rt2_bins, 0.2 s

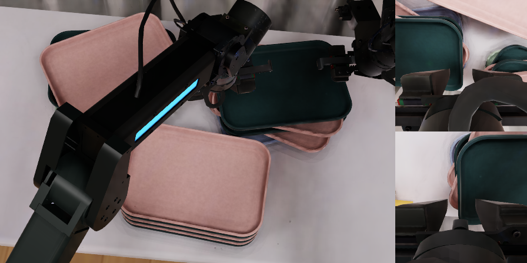R 519 -282 100, 32 14 -94, -15 98 10, 39. L 486 -54 97, 35 -4 -94, -14 98 -10, 39. Camera 0 1 898, 44 -2 -90, 1 -100 3

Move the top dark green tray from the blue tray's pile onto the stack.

0 128 128 119 128 128 128 134 128 127 120 128 129 130 134
